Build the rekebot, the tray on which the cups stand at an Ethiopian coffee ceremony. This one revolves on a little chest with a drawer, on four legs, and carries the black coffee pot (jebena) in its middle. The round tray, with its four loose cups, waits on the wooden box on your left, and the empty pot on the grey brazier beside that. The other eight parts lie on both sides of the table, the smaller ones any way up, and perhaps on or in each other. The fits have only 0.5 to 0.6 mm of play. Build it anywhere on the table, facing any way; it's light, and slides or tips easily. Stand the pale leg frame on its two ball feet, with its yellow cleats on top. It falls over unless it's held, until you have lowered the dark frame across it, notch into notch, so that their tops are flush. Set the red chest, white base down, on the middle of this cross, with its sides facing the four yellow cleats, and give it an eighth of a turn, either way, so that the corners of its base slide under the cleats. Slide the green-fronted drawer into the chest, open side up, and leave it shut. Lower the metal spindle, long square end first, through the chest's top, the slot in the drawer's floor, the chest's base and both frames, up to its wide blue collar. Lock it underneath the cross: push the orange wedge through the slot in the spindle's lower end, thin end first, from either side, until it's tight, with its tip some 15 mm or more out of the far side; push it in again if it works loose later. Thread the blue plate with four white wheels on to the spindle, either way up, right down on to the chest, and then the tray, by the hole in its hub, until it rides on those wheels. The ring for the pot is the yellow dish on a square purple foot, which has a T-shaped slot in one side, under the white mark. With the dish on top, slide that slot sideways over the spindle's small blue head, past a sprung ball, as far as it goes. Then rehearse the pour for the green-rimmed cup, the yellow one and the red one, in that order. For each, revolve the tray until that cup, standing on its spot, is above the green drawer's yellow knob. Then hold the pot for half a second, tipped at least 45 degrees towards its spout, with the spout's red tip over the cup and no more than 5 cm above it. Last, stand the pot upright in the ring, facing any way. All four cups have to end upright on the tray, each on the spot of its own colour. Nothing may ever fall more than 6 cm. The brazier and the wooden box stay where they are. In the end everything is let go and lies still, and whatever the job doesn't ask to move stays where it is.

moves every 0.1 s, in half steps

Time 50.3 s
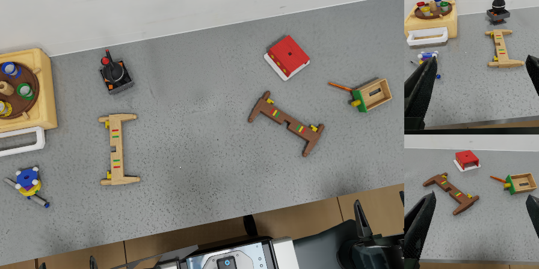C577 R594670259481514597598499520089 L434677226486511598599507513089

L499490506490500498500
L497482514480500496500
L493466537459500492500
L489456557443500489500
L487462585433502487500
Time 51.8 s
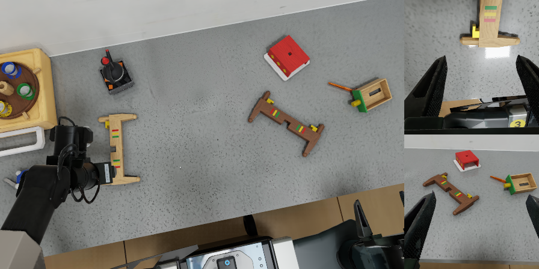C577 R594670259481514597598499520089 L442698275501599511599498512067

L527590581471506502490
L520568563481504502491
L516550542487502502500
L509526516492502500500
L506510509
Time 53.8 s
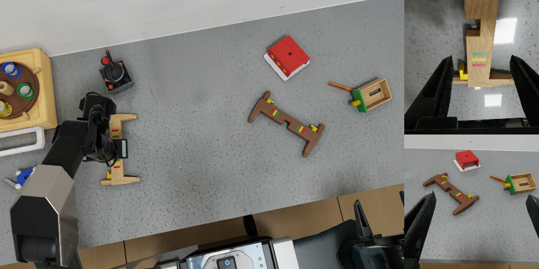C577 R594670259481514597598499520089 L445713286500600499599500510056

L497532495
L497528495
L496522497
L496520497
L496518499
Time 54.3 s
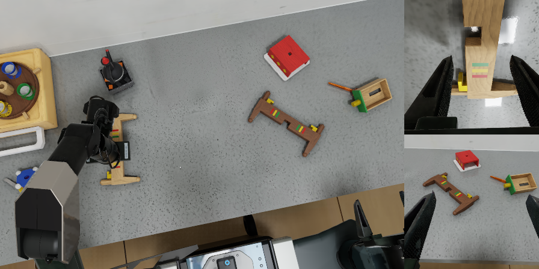C577 R594670259481514597598499520089 L445718286500600499600500510056

L496514499
L496514497
L498514498
L496512497
L496508499
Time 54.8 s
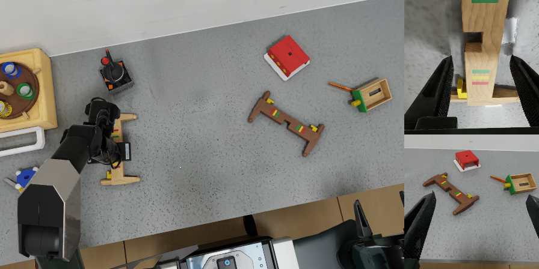C577 R594670259481514597598499520089 L445721286500600498600500510056

L498504500500500498460
L498502500500500498460
L496502499500500500460
L496502497500500500469
L496502497500498500469
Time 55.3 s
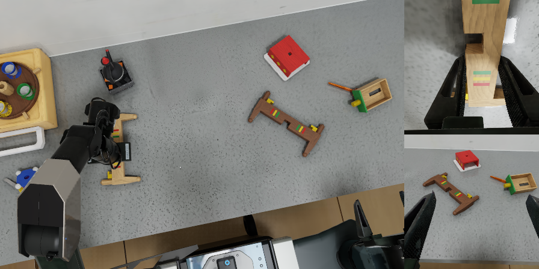C577 R594670259481514597598499520089 L445721286501600499600500510032

L496502499500498500469
L498502500
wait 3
L502486500
L504472501502500500490
L498458489502498500490
L494448480502494500490
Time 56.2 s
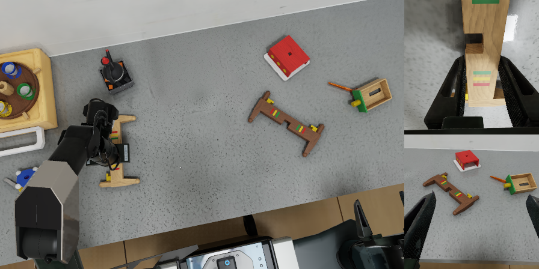C577 R594670259481514597598499520089 L445718284501600497599500511032

L492460478504492501490
L494482480504492501490
L496498481502494502490
L496498487502494500490
L499494494
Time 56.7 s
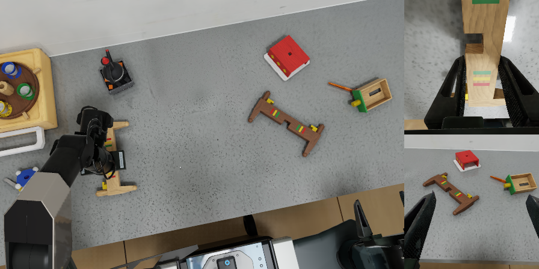C577 R594670259481514597598499520089 L443716278500600497599501517032

L500498498
L502504500
L502508500502500500490
L502504500
L504498503
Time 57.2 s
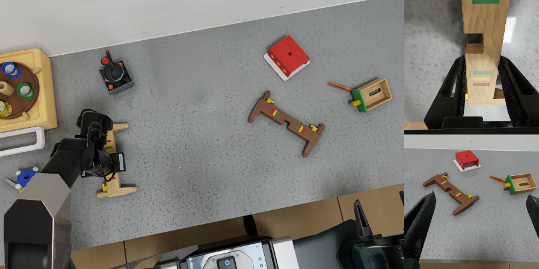C577 R594670259481514597598499520089 L443718278500600497599501517032

L504496503
L503496505
L503494505
L503494505
L504496503
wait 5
L504502503
L506506501
L504512501
L502518498
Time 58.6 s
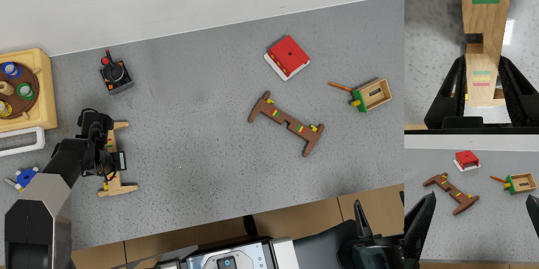C577 R594670259481514597598499520089 L443718279500600499598500518032

L501518496
L501516494
L501512496
L501510496
L501508496
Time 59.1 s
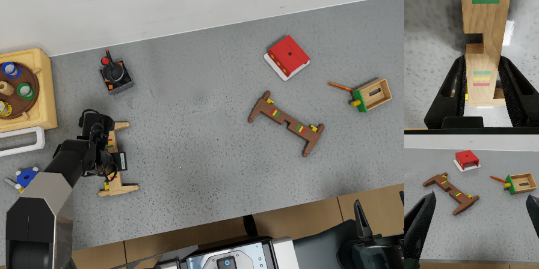C577 R594670259481514597598499520089 L443719279500600499598500518032

L501506496
L501504496
L500506498
L500504498
hold
hold
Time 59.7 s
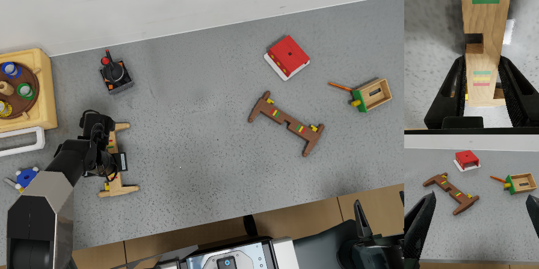C577 R594670259481514597598499520089 L443720278500600498598500518032

hold
hold
L500500500500500502516
L500500500500500502516
L500500500500500500513
hold
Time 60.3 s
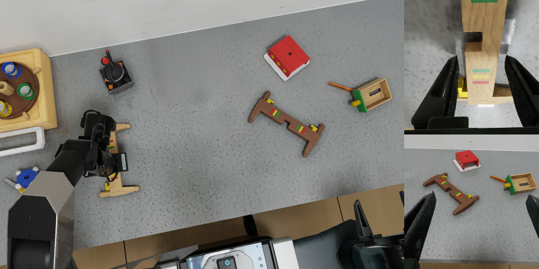C577 R594670259481514597598499520089 L443720278500600498598501517045

hold
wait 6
L502488502
L502478502
L502460502
L502448502
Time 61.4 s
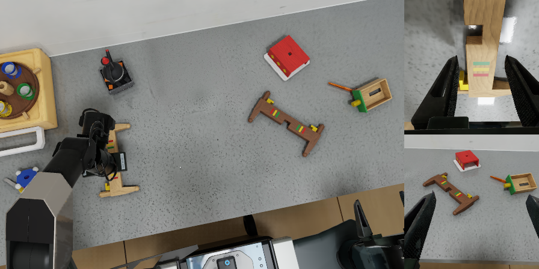C577 R594670259481514597598499520089 L443716278499600497598501518045

L499448506505498497506
L497458505505498497506
L496478501502496498507
L496492501502496498505
hold
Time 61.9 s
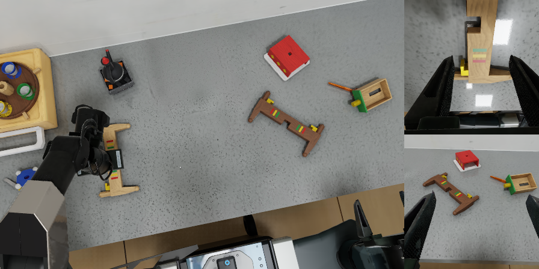C577 R594670259481514597598499520089 L443710279501600499598500519055

hold
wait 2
L500510498
L503520496500502502500
L505534497
L504540499
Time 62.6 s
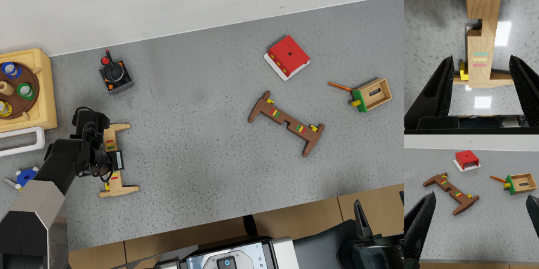C577 R594670259481514597598499520089 L443713279501600501598499520055

L504536499
L503532496
L502526498
L502522498
L502520498
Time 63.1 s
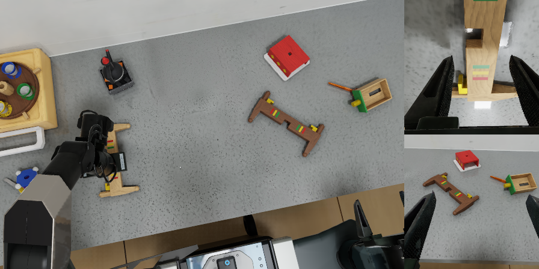C577 R594670259481514597598499520089 L443719278501600500598499519055

L502516500
L502516500
L502518500
L502514498
L502510498
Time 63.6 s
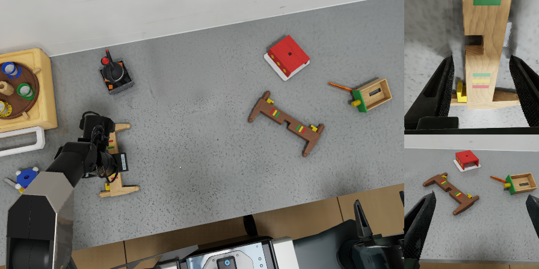C577 R594670259481514597598499520089 L443722278501600500598499519055

L502506498
L502504500498502500460
L502504500498502500460
L502504500500502500460
L500502500500500500469
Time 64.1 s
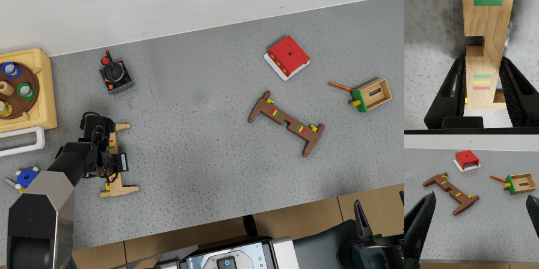C577 R594670259481514597598499520089 L443722278501600500598499519032

L500502498500500500469
L502500500500502500469
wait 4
L500490502
L500480502
L499466504
L499458506
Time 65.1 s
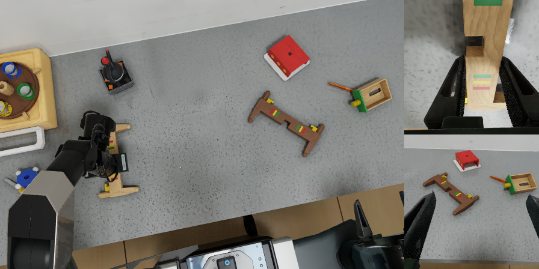C577 R594670259481514597598499520089 L444720278501600498598500519032

L498466508504498501490
L496480507
L498498502
L498504500
L496506499
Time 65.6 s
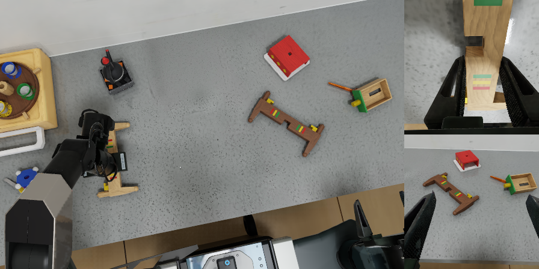C577 R594670259481514597598499520089 L444718278501600498598500519032

L498502502
hold
L498498502
L498498502
L498498502
hold
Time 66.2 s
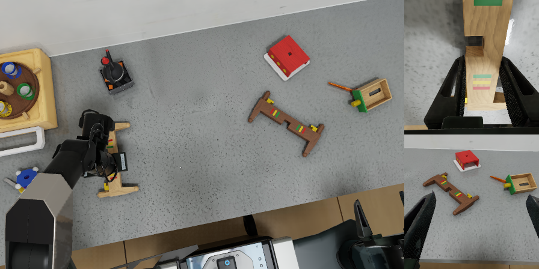C577 R594670259481514597598499520089 L444719278501600499598500519032

hold
L498502500
L498506500
L498512500
L500516500
L500514500
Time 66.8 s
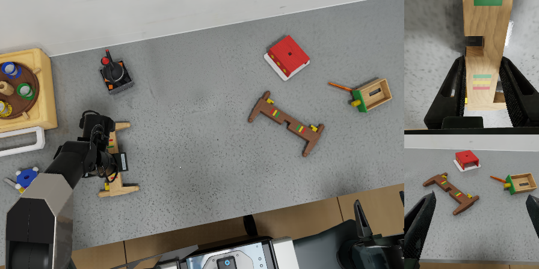C577 R594670259481514597598499520089 L444720278501600500598499519032

L498510500
L500510500
L500506500
hold
hold
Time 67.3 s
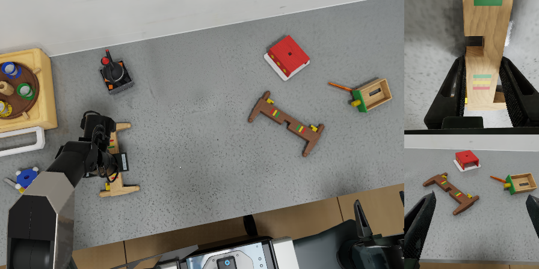C577 R594670259481514597598499520089 L444721278501600500598499519032

hold
hold
L498500500500500502515
L500500500500500502516
L500500500500500500513
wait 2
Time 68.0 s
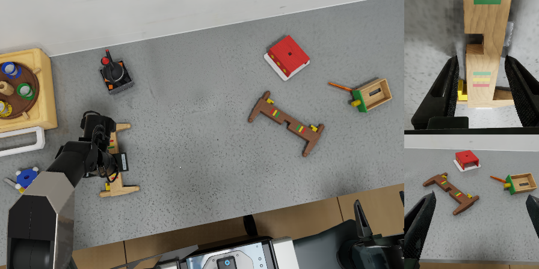C577 R594670259481514597598499520089 L443721278500600500598500519045

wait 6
R498494508488500498500 L500486500
R497488516478500496500 L502472502
R492480541455500491500 L498454502500496498500
R488480563435500487500 L495438503502492498500
R481490588421502486500 L489446494501474494500
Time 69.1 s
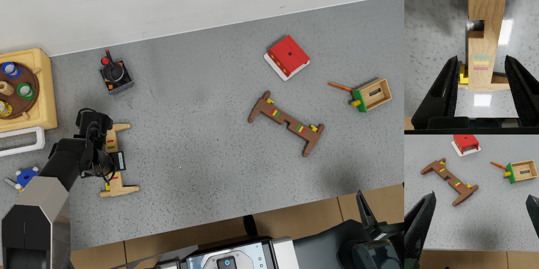C577 R593665264483539590598498520089 L443714278501600499597499524045

R477504606411502486500 L484462487500458490500
R476528624403508493492 L478484475496442487500
R475544638396516500492 L475496473495432485500
R475572646390530511484 L474502466491430484496
R476596652384540518488 L476502469491428484500
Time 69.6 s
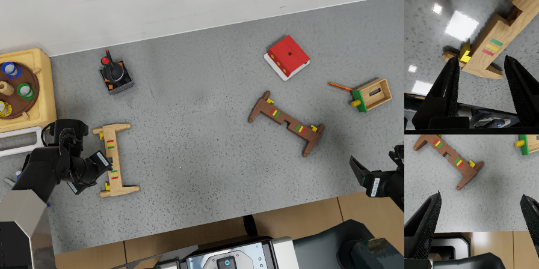C577 R589666281487577563599506513075 L439711272514599498569491571044

R480626651382550521483 L480502467491428484495
R485650650377558523488 L480502467491430484500
R493678639375566522482 L480500466489430484500
R499698630374570520488 L482500466487428481500
R505716611376574516483 L486500467487432481500
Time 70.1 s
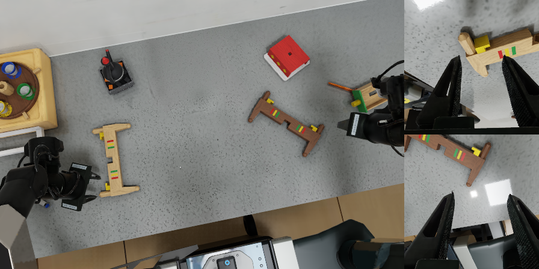C577 R586680300488597521597516482049 L435711265529596503511494599040

R510728594377576514489 L488500469487436483500
R513710570392566509490 L491498476490454488500
R515688550409556506495 L493498484493470493500
R512648531432540503500 L497498493498486498500
R511604516455524501500
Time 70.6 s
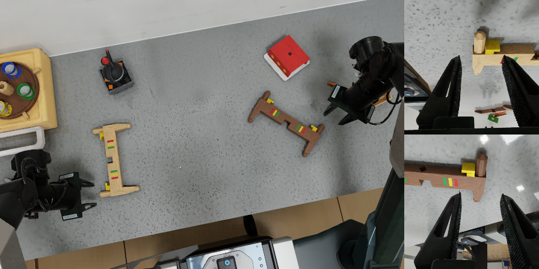C577 R587706310482596477585503447037 L434711261535594506481500598040

R507558504478508500500
R502518498494502501500
hold
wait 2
R496506499 L502510500
R493512496 L506520499498502500500
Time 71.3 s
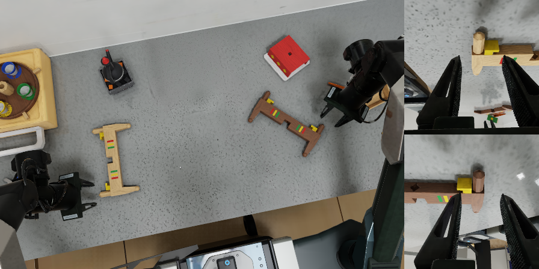C577 R588712310481594471583500444037 L434711261534594508481499598040

R491526492 L510534500
R489534492502500500500 L512538500
R490532490 L513536498
R492524490 L513528498
R493520493 L510522500
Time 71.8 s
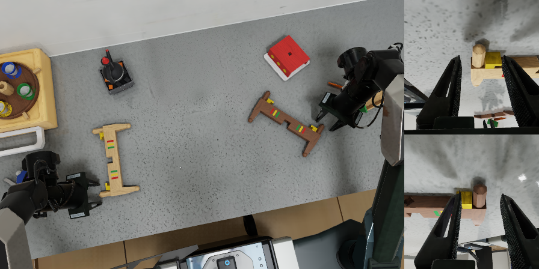C577 R587719309481594473583500444037 L436718262535594508481499598040

R495518493 L509518498
R495516493 L506516499
R495514495 L506514499
R493514495 L508516500
R493516493 L509518498
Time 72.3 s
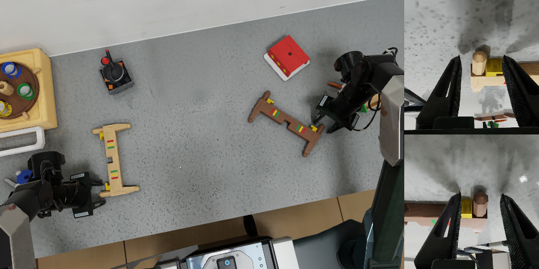C577 R586722308481594473583501444037 L437721262535593508481499598040

R495512495 L507514497
R497506495 L505508497
R496504497498498500463 L504504499500500502460
R496502497498498500463 L502502500500502502460
R498502500498500500477 L502502498500502500473
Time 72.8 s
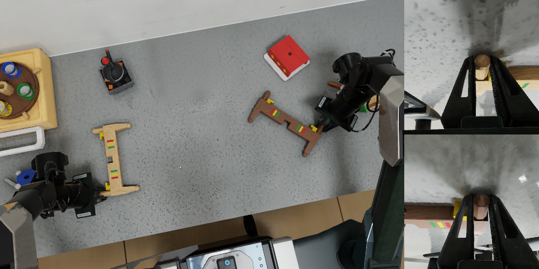C577 R586723308481594473583501444014 L437722262534594507481499598014

R498502500500500500487 L502500500500500500487
R498500500500500500487 L500500500500500500487
R498500500500500500487 L500500500500500500487
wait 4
L500488502
L500474502
L503454507504504501490
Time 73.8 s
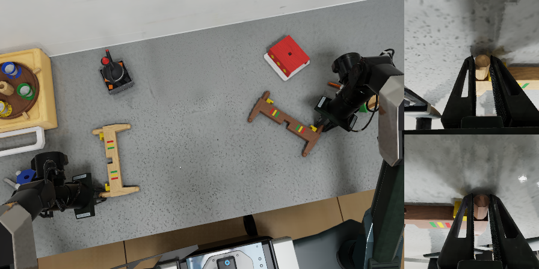C577 R586723308481594473583500444013 L438721261534594505481502598014

L504438513508508500490
L509446536524522503490
L514462554536534505490
L526482564543548509490
L533494570547556509490
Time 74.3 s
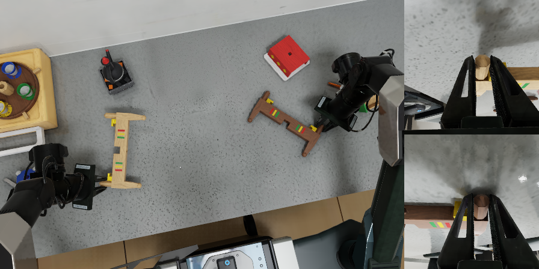C577 R586723308481594473583500444013 L441712270533593517510478597014

L541494573551558510490
L543492572551556512490
L546488566551556512490
L549484561550556514490
L553478560552554514490
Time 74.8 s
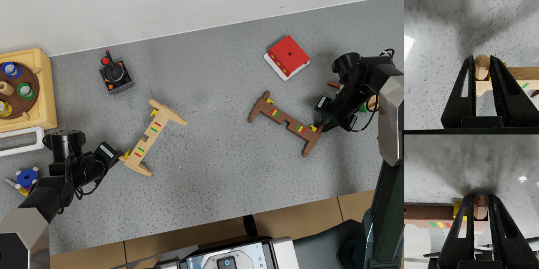C577 R586723308481594473583500444013 L451709287537584540558446561014

L558476558552554516490
L561472553554552517490
L564466549554552517490
R502486500 L565462543555550519490
R504474503 L567460542555548519490
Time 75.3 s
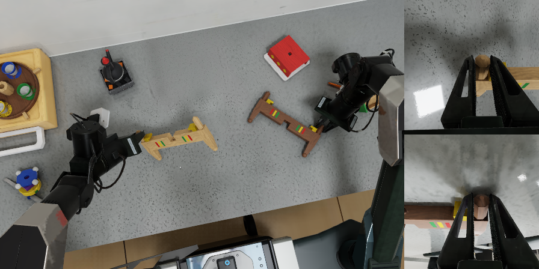C577 R586722307481594471583500444013 L465702300546568557583444500014

R499452506504496499490 L569456534557546519490
R494434509510494500490 L571454530559544520490
R473418511524482501490 L571462524559542522490
R452412515538470503490 L571472520561540522490
R428406512551458508490 L563494512557536521490
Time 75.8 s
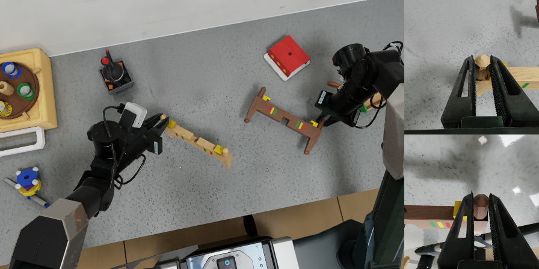C577 R580708309483597483589508456013 L482693307557546568582478446014

R417402508561450510490 L558514507551532520490
R411406505563448510490 L536530503534520513490
R409410505565450511490 L522536500519510506490
R407424506565452511490 L509532498508504502490
R407436504565450511490 L504522499
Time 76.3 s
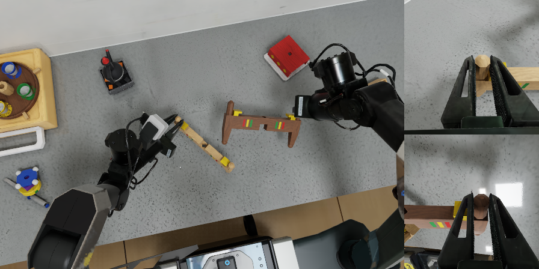C577 R559692312473593524596527505013 L488700308562536569575498434014

R406440500565452513490 L502506500
R407440496563454512490
R407450498560458514490
R407464504558462516490
R413484505554466515490
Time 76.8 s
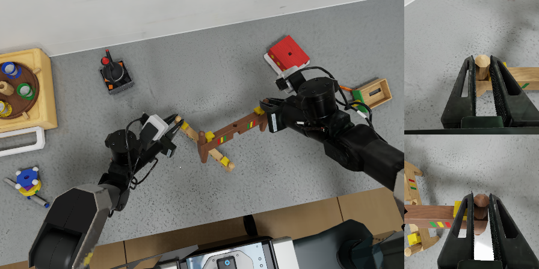C577 R537682314449568553583522552013 L488700308562536569575499434014

R417500506551468512490
R425502497549470512490
R431500488549474512490
R449510482537482509490
R461520480527486507490
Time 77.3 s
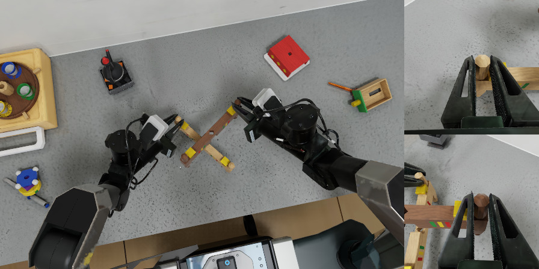C577 R522681313431538562568504573013 L488700308563535569575499433014

R476532485516492503490
R486542487
R493538493
R495526497
R498510502
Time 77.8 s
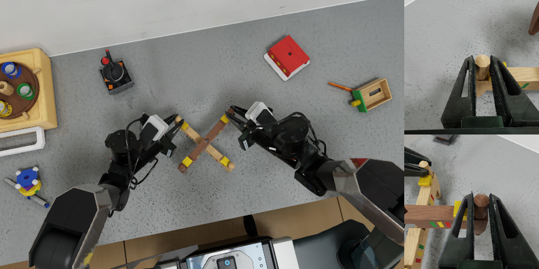C577 R519689310429536561565501576013 L488700308563535569575499433014

hold
R500496502
R500494502
R500496502
hold
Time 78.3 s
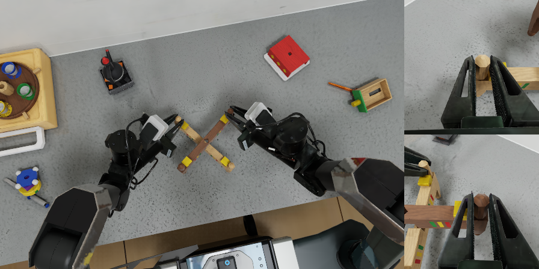C577 R519689310429535561565501576013 L488700308563535569575499433014

hold
R500502500
R498506502502502502490
R496516499
R495526497
R498530500500500500490
